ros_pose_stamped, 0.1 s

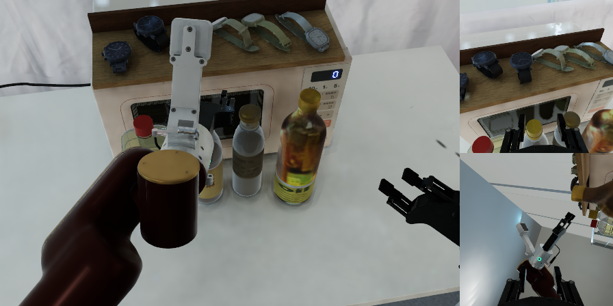R 439 -208 260, 48 74 47, 29 37 -88, 41. L 614 36 299, 88 -25 -40, -28 -96 -1, 46. Camera 110 90 833, 59 -11 -80, -18 -98 0
right_pose: {position: {x: 0.4390, y: -0.2082, z: 0.2602}, orientation: {x: -0.497, y: 0.136, z: -0.262, w: 0.816}}
right_gripper: {position: 0.0407}
left_pose: {position: {x: 0.6136, y: 0.0355, z: 0.2986}, orientation: {x: 0.828, y: -0.121, z: 0.543, w: 0.073}}
left_gripper: {position: 0.0462}

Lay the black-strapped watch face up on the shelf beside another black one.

right_pose: {position: {x: 0.4391, y: -0.2083, z: 0.2603}, orientation: {x: -0.497, y: 0.136, z: -0.262, w: 0.816}}
right_gripper: {position: 0.0408}
left_pose: {position: {x: 0.6069, y: 0.0364, z: 0.2948}, orientation: {x: 0.829, y: -0.131, z: 0.538, w: 0.081}}
left_gripper: {position: 0.0461}
